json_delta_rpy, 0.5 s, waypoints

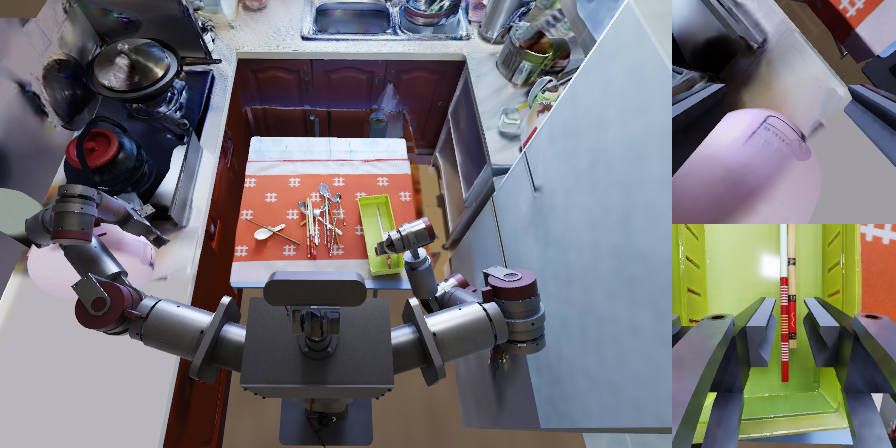R 353 -219 35, 36 -9 -93, 13 -98 14, 21. L 299 484 275, 27 2 -96, -66 -72 -20, 82. Camera -200 -30 1222, 49 0 -87, 1 -100 1

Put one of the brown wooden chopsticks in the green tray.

{"right": {"position": {"x": 2.2, "y": 22.7, "z": 50.8}, "rotation": {"roll": 0.9, "pitch": 0.4, "yaw": 0.6}, "grip": 0.20}}
